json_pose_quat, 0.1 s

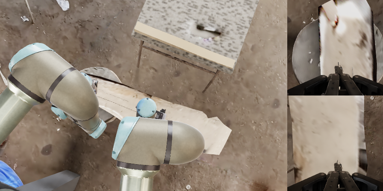R 492 -1 427, -1 0 -100, -100 -3 1, 0. L 487 273 428, 0 0 -100, 100 4 0, 1. Camera 362 -41 1922, 14 6 -99, 37 -93 0
{"right": {"position": [0.492, -0.001, 0.427], "rotation": [0.003, 0.717, -0.697, -0.002], "gripper": 0.000}, "left": {"position": [0.487, 0.273, 0.428], "rotation": [0.000, 0.694, 0.720, 0.001], "gripper": 0.001}}

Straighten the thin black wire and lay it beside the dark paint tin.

{"right": {"position": [0.493, -0.016, 0.427], "rotation": [0.002, 0.718, -0.696, -0.001]}, "left": {"position": [0.488, 0.259, 0.428], "gripper": 0.000}}
